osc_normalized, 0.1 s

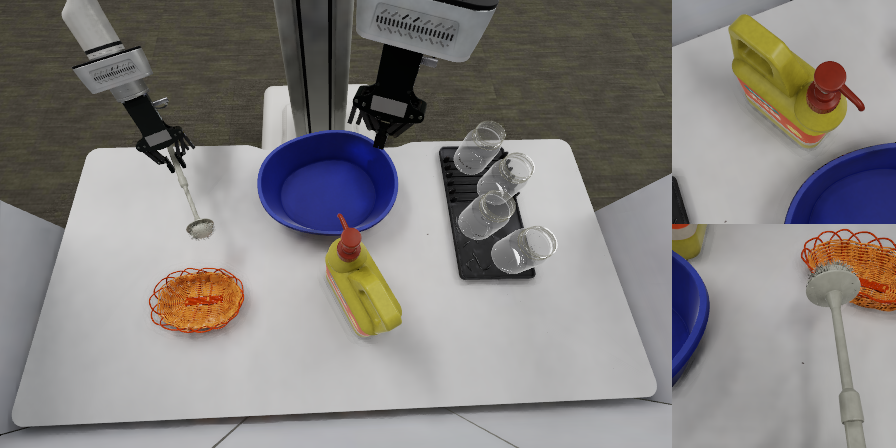R 290 -291 91, 52 25 -82, 43 -90 0, 16. L 387 92 292, 24 -8 -97, -35 -94 -1, 0. Camera 648 13 650, -36 3 -93, 4 100 2

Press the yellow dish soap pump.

[0.000, 0.000, 0.000, 0.000, 0.000, 0.000, 1.00, 0.004, -0.001, 0.004, 0.000, 0.000, 0.000, 1.00]
